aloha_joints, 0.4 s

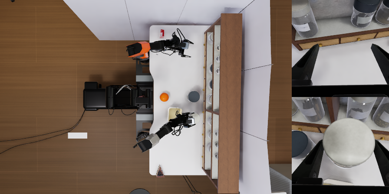R joints 35 95 -68 7 -23 17, 370 -140 199, 86 11 -50, 13 -99 0, 76. L joints 13 76 -43 -11 -20 9, 338 351 201, 92 -15 -36, -16 -99 0, 92. Camera 10 55 2001, 1 -3 -100, 100 2 1
[0.229, 1.320, -0.747, -0.192, -0.358, 0.152, 0.99, 0.619, 1.652, -1.184, 0.125, -0.395, 0.289, 0.81]

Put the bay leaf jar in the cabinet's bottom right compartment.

[0.229, 1.320, -0.747, -0.192, -0.358, 0.152, 1.00, 0.547, 1.641, -1.012, 0.008, -0.512, 0.376, 0.69]
